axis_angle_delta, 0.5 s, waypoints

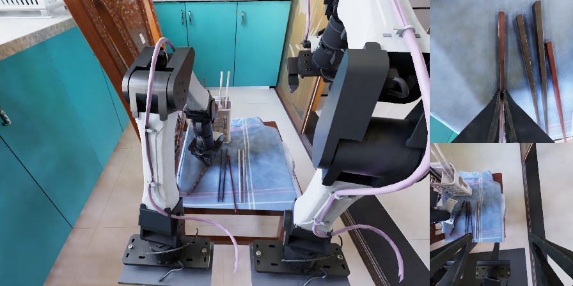R 279 -191 323, 49 0 -87, 1 -100 1, 90. L 331 87 17, 9 -3 -100, -33 -95 0, 5. Camera -240 1 556, 78 8 -62, 7 -100 -4

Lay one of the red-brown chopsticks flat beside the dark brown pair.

right position: 0.0 0.0 0.0
left position: 0.3 0.0 4.6; rotation: 0.69 -0.72 0.02 0.4; gripper: 0.0
